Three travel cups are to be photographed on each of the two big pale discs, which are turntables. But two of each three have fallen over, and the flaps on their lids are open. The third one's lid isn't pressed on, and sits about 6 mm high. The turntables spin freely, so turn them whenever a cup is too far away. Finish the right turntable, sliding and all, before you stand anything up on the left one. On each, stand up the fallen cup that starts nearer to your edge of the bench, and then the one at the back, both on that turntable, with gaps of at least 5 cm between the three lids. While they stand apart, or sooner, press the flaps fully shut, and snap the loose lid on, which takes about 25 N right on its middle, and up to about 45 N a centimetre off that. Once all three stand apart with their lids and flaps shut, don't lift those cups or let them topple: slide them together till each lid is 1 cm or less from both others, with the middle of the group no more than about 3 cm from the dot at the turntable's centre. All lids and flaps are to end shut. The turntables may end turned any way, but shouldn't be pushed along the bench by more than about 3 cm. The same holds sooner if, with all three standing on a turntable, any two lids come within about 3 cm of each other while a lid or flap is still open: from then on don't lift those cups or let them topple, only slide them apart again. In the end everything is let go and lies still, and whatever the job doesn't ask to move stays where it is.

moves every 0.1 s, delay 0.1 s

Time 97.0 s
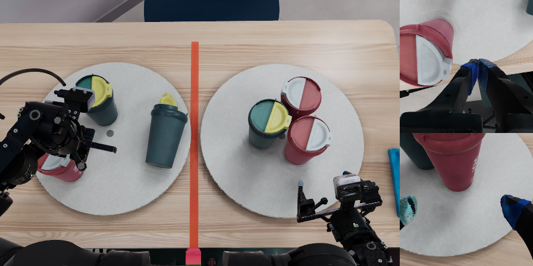C571 R563714302483550585598501520090e568655214 L440696311502600508598500478000e409648263

L473497502495498502500
L478498500495499501500
L484497501497499501500
L487499499497498501500
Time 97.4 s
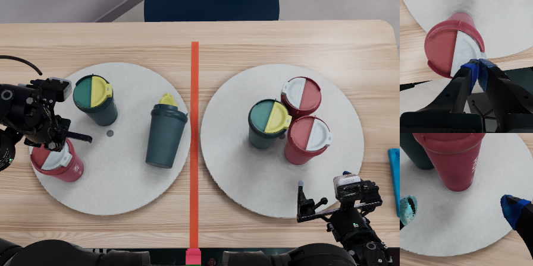C571 R563714302483550585598501520090e568655214 L430694312500600502598501479000e407642263

L490501497497499500500
L490501497497499500500
L491501497
L492501497498499500500
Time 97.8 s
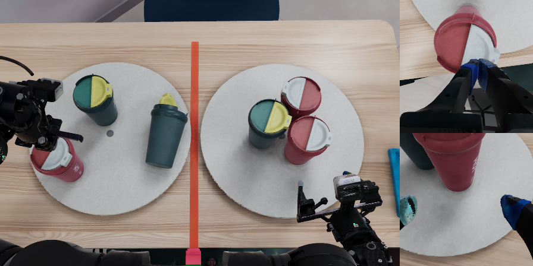C571 R563714302483550585598501520090e568655214 L427694311499600497598500480000e406640263

L492501497
L492501497498499500500
L494501498
L497501499
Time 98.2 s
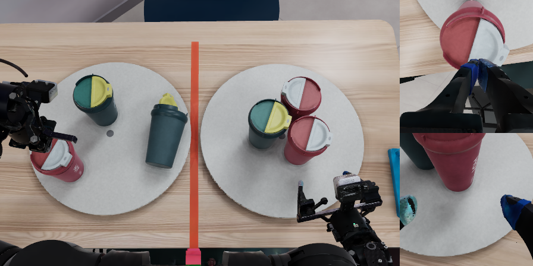C571 R563714302483550585598501520090e568655214 L424695310500600495598500480000e406639263

hold
hold
L497507499499501500500
L495514500
L496516500
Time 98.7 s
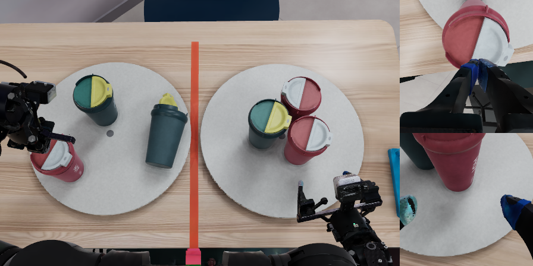C571 R563714302483550585598501520090e568655214 L423696310499600495598500480000e406640263

L499514499
L501512497
L502512495498501500500
L502512494497501500500
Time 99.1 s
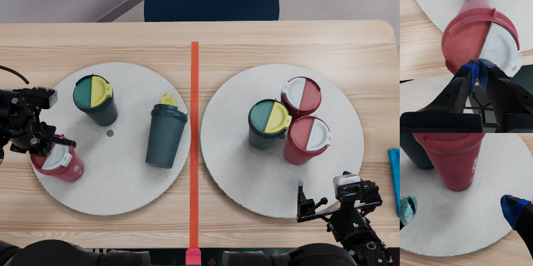C571 R563714302483550585598501520090e568655214 L422701310500600494598499480000e406641263

L503515492496501500500
L503518490496501500500
L504520488495502500500
L504521487495502500500
